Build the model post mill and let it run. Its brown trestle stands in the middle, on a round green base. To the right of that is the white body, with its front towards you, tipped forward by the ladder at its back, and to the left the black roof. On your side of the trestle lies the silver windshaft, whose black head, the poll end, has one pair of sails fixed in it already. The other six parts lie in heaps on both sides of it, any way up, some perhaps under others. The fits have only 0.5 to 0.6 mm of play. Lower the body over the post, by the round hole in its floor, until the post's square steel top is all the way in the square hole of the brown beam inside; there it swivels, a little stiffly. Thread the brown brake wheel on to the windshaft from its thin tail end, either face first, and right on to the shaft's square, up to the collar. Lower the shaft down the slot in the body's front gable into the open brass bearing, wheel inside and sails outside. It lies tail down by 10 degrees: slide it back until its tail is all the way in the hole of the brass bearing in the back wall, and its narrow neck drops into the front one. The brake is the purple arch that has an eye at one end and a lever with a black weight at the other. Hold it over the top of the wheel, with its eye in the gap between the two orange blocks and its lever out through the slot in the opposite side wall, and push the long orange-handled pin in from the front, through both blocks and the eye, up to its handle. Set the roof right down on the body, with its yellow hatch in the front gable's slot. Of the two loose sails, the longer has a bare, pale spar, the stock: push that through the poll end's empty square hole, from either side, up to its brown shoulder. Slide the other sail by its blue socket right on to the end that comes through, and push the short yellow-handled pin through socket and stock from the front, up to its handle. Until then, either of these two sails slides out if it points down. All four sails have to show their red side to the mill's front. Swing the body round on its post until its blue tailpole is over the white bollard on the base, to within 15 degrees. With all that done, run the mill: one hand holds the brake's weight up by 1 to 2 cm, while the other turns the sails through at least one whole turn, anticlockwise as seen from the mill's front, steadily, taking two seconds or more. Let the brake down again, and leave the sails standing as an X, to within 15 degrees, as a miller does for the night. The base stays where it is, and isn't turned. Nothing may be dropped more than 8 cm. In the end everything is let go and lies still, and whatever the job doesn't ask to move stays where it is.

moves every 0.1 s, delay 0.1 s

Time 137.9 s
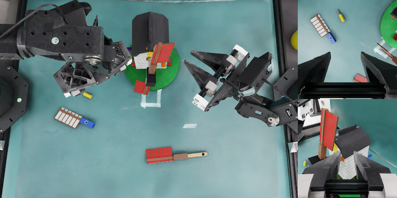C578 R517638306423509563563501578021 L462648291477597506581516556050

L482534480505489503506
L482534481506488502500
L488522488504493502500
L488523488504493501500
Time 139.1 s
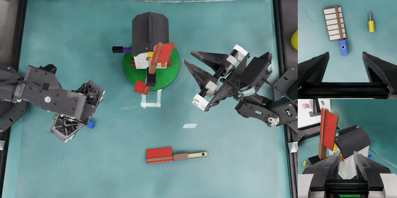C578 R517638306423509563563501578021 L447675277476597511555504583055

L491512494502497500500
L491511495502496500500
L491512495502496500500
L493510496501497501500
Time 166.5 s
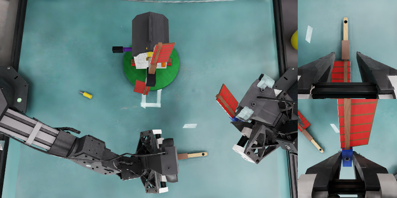C578 R545653272461588527558500582015 L514684249570571507510499401035

L511519504500499500494
L512522504500498500494
L512520506
L510516507
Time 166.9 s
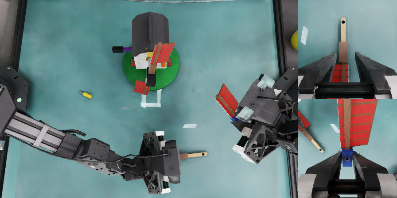C578 R545652272461588527558500582015 L516688248571570506510499400030

L509514507
L508514507
L508513506
L508514507
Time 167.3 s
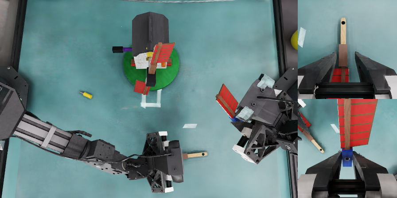C578 R545652272461588527558500582015 L518691248571570507510500400030

L508514507
L507512507
L505509507
L504508506
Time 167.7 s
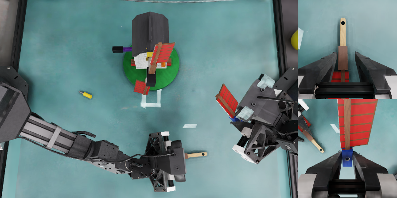C578 R545652272461588527558500582015 L519693249571570507510500400030

L504507506
L503507506
L504506506
L503504505
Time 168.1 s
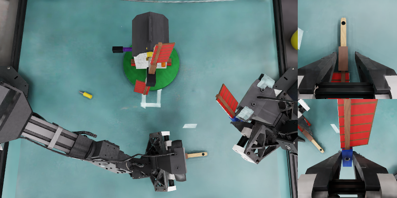C578 R545652272461588527558500582015 L520694249571570507510500401030

L502503503
hold
hold
hold
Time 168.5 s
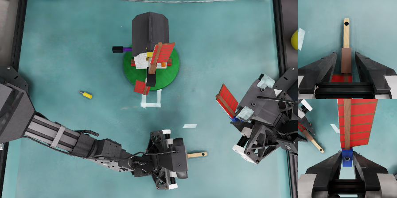C578 R545652272461588527558500582015 L520694250570571508511500401030

hold
hold
L499500499500500500470
L499500499500500500470
L500500500501500500484
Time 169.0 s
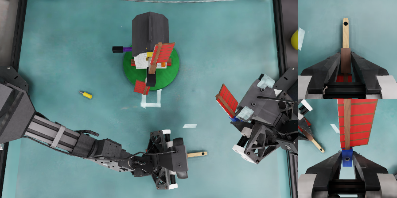C578 R545652272461588527558500582015 L520694250571570507511499401015

L499500499501501500485
L499500500501501500485
hold
L500491500
L499483500
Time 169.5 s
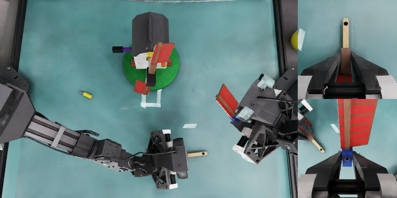C578 R545652272461588527558500582015 L520694250570571508511500401015

L500474500
L501467499
L502471499
L502480498498499498490
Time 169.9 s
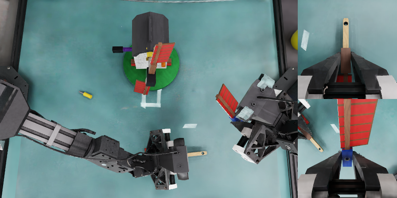C578 R545652272461588527558500582015 L519689251569572509511502401015

L502486498
L503487498
L503486498
L503487498
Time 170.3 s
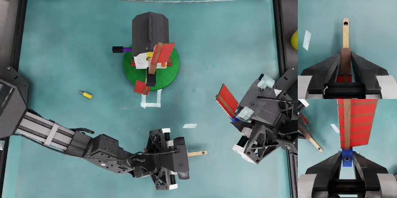C578 R545652272461588527558500582015 L519689251569572509511501401015

L502489498
L501494499
L500498499
hold
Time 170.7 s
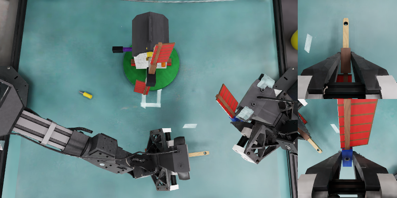C578 R545652272461588527558500582015 L520686250570571508511500401015

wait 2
R499500501503497499490 L488500499504500502490
R498501502505494498490 L476500498507500504490
R496501504508491496490 L463499499511501505490
R495501504510489495490 L455501500514501506490
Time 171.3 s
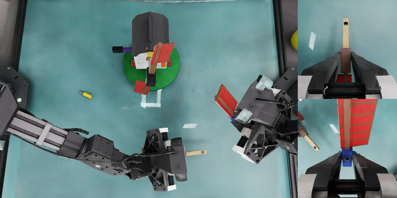C578 R544653272462588529553495585015 L515684251569572513512506401015

R494501504510490496490 L455503503515501507490
R494501505510489495490 L456501510516500507490
R494500505510488494490 L457499516517501506490
R494500505509490495490 L463499517516501505490
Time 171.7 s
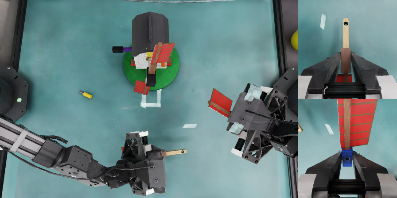C578 R543653274463586534539481590015 L501682253564572525511524404015

R494500505510490495490 L465498520517502505490
R493500505511488494490 L464496524519502506490
R494500504509490495490 L469498521516502505490
R494500505509490494490 L471496522517503505490
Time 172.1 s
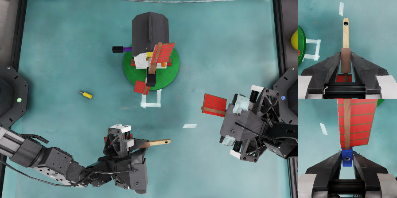C578 R541653276464585539525468591015 L491678260562569537508542409015

R494500506510489493490 L470494526519503505490
R494499505508491495490 L475497523516502505490
R494499505509491494490 L476495524517503505490
R493499506511488493490 L474493528520504505490
